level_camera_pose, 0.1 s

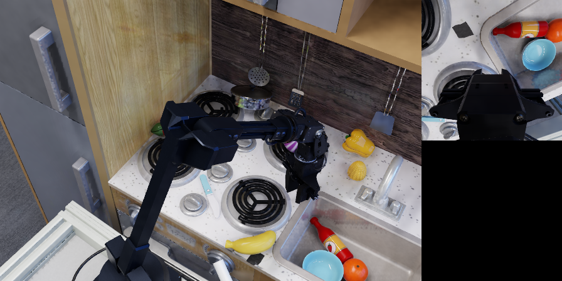R 164 816 573, -2 99 -11, 47 -8 -88, 24. Camera 874, 0 76 65, 100 0 0
R541704393498599489547492412024

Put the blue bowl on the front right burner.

R545707386500599485538486409024
